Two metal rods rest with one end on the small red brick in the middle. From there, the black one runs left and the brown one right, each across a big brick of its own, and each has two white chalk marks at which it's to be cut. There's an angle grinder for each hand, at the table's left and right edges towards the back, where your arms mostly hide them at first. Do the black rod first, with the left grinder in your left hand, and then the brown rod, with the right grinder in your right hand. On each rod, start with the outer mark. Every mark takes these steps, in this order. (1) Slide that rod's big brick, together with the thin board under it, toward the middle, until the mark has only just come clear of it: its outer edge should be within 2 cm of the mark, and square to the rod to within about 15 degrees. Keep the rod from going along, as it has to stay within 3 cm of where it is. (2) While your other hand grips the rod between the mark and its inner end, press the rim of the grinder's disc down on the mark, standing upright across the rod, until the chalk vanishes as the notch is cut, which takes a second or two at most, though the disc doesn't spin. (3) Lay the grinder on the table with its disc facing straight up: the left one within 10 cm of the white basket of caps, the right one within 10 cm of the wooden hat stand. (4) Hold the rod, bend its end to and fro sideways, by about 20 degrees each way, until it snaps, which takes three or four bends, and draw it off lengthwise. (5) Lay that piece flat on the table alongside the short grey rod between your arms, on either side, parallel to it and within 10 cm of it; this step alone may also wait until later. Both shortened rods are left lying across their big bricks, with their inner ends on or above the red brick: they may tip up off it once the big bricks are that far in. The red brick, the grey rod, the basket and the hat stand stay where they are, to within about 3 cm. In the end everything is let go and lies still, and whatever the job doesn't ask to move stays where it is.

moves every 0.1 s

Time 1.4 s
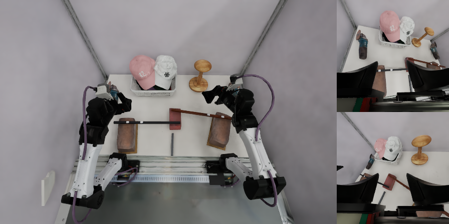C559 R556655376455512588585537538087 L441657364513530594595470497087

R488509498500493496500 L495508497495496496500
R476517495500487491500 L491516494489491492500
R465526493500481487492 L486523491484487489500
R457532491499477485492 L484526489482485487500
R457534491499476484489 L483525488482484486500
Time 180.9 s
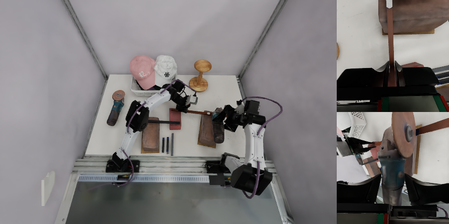C559 R573695349463576553575558469072 L533720384570569483477499403014

R503509491493503499490 L497506499
R506489500496502496490 L497506499
R509470509499501492490 L497505499
R514464522501499489490 L497505499
R518461535504498486490 L497506499
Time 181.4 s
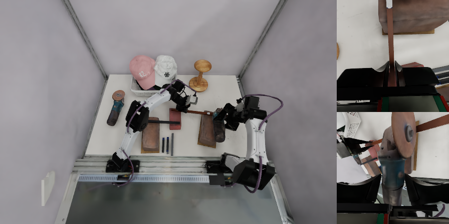C559 R574693350465582545576553463072 L533720384570569483477499403014

R517463541511496487490 L497505499
R521471550512494485490 L497505499
R525479556513492484490 L497506499
R525483555512492483490 L497506499
R527487558511491482490 L497505499
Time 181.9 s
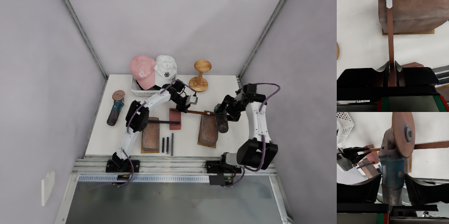C559 R580694361471589536582542461072 L533720384570569483477499403014

R525486558511489483490 L497505499
R521482554511489485490 L497505499
R522482555511488485490 L497505499
R523483553509488484490 L497505499
R521482547508489485490 L497505499
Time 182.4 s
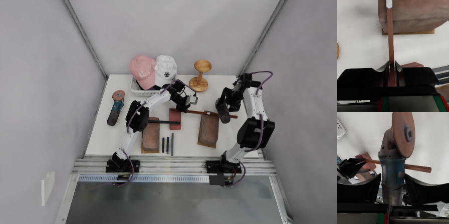C559 R586698378478593529589531466072 L533720384570569483477499403014

R522482547507488484490 L497505499
R523482542506489484490 L497505499
R522480537504489484490 L497505499
R518478527506490487490 L497506499
R517477521506491487490 L497505499
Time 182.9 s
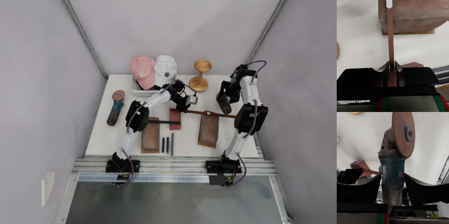C559 R591701393484596524593522472072 L533720384570569483478500403014

R515476514505491488490 L497505499
R515474514505491488490 L497505499
R514474516506492489490 L497505499
R514475514506492489490 L497505499
R513474510506493489490 L497505499
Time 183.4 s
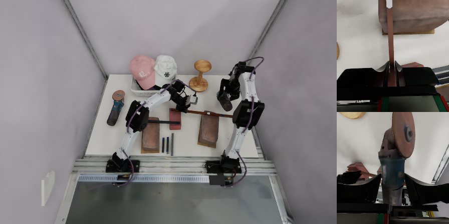C559 R593703398487597520595518475072 L533720384570569483478500403014

R513473508506493489490 L497506499
R513473506505493489490 L497505499
R513472507505493489490 L497505499
R512472505506493490490 L497505499
R511472502506493491490 L497505499
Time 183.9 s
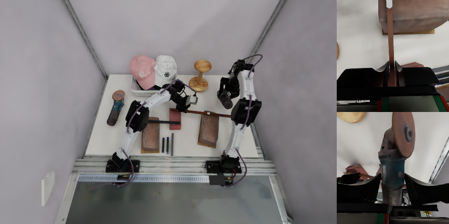C559 R595703402489598518596515476072 L533720384570569483478500403014

R510472498506494491490 L497505499
R509470497507494491490 L497505499
R509470498508494491490 L497505499
R509470499508494491490 L497505499
R509471499508495492490 L497505499
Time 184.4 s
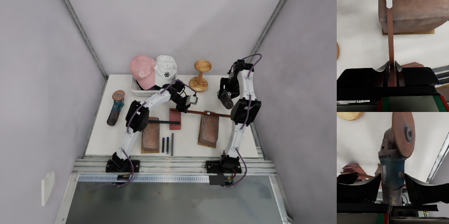C559 R595703401491598517597512479072 L533720384570569483478500403014

R507472499508497494490 L497505499
R505477499506498496490 L497505499
R503481498505499497490 L497505499
R501485499504500498490 L497505499
R500491500503501499490 L497505499
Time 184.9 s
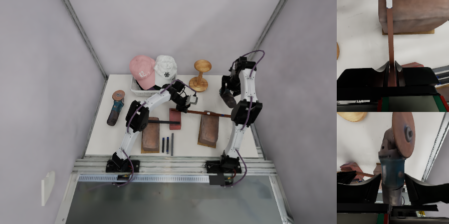C559 R597696400496597522598508483072 L533720384570569483478500403014

R500498501 L497505499
R499504503 L497505499
R499507504 L497506499
R500507504 L497505499
R500507504 L497505499
R500507504 L497505499
R500507504 L497505499
R501507503 L497505499
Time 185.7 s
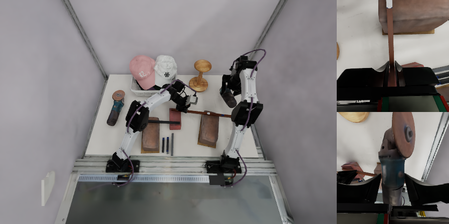C559 R597695400496597523598508483072 L533720384570569483478500403014

R501507503 L497505499
R501507503 L497505499
R501507503 L497505499
R500506502 L497505499
R500507501 L497505499
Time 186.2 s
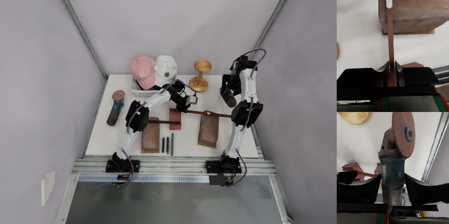C559 R597695401496597525598508482072 L533720384570569483478500403014

R500506500 L497505499
R500506500 L497505499
R500504500 L497505499
R500503499 L497505499
L497506499
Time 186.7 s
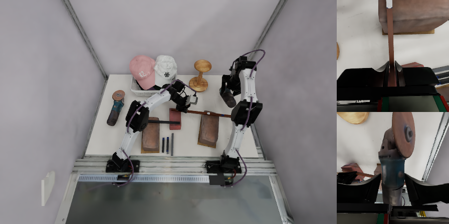C559 R597696401496597523598508482072 L533720384570569483478500403014

L497505499
L497505499
R500498499 L497505499
R500498499 L497505499
R500498499 L497505499
R505501508505497494490 L497506499
R510504517510495488490 L497505499
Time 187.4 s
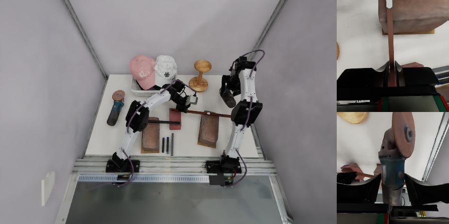C559 R597698402497597523598507482072 L533720384570569483478500403014

R514505525515493482490 L497505499
R517496531521491478490 L497506499
R520479537527490475490 L497505499
R522464541532490473490 L497505499
R525454545535491471490 L497505499
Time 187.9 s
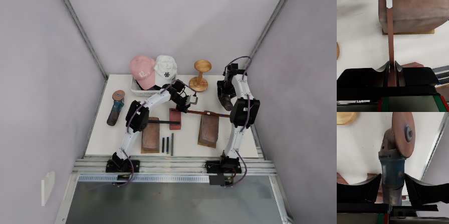C559 R599712407510595530599492493072 L533720384570569483478500403014

R528452547535492470490 L497505499
R529452547535493469490 L497505499
R530453549536494468490 L497505499
R529451548537494467490 L497506499
R526444543534497473490 L497505499
